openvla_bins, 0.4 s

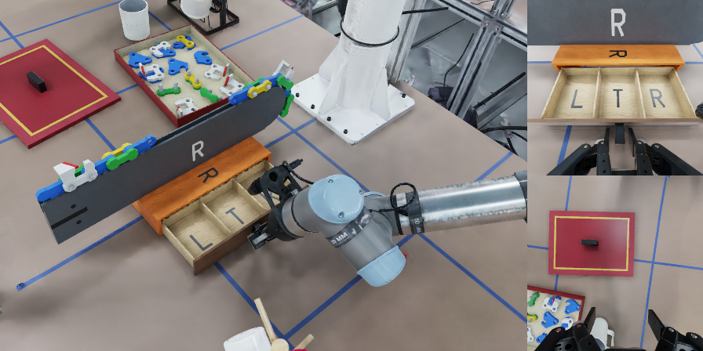R -559 -519 1320, -8 65 76, -72 -56 40, 88. L -4 119 1052, -39 28 88, 75 -46 48, 34. Camera 904, 7 -66 -75

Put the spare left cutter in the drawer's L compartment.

128 128 128 128 128 128 255 134 113 104 128 128 128 100
